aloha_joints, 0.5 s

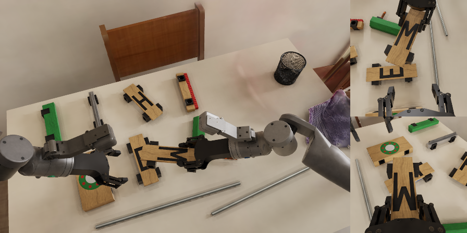R joints 12 60 -32 -113 41 23 32, 395 -99 135, 36 78 -51, 91 -42 -1, 46. L joints -94 55 105 -101 -57 23 -47, 403 68 170, 0 -68 -73, -100 0 0, 69. Camera 121 20 811, 50 -18 -85, -33 -94 0
[-1.633, 0.957, 1.836, -1.763, -0.997, 0.396, -0.817, 0.95, 0.213, 1.056, -0.567, -1.964, 0.712, 0.396, 0.560, 0.63]

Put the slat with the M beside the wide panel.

[-1.653, 0.908, 1.814, -1.765, -1.030, 0.454, -0.795, 0.96, 0.404, 0.950, -0.664, -1.848, 0.615, 0.399, 0.767, 0.00]
